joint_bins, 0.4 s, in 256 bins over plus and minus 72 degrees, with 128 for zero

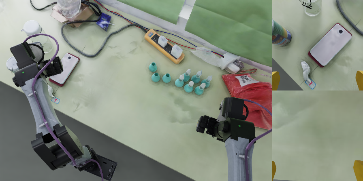R joints 9 85 73 -69 1 9, 282 -190 148, 16 0 -99, 0 -100 0, 92. L joints 49 90 81 -48 5 10, 272 522 198, 42 36 -84, 62 -78 -2, 92. Camera 36 39 1049, 31 12 -94, 36 -93 0

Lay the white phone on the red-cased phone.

128 128 128 128 128 128 254 128 128 128 128 128 128 254
